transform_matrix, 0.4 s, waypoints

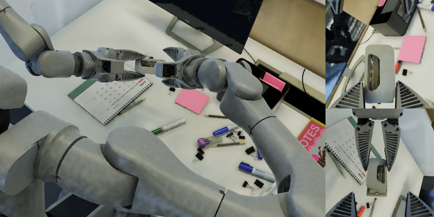R 481 -64 248, 40 64 -66, 65 31 70, 81. L 495 39 177, 74 -38 -55, -66 -30 -68, 51. Camera -159 -395 1074, 50 27 -82, 48 -88 1
right matrix: -0.651 0.646 0.400 0.481 0.703 0.314 0.638 -0.064 0.286 0.696 -0.659 0.248; gripper: 0.081
left matrix: -0.091 -0.664 0.742 0.495 -0.875 -0.302 -0.378 0.039 0.475 -0.684 -0.554 0.177; gripper: 0.051

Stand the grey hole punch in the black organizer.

right matrix: -0.641 0.658 0.395 0.475 0.706 0.304 0.639 -0.064 0.300 0.689 -0.660 0.241
left matrix: -0.091 -0.664 0.742 0.495 -0.876 -0.302 -0.377 0.039 0.474 -0.684 -0.554 0.177; gripper: 0.032
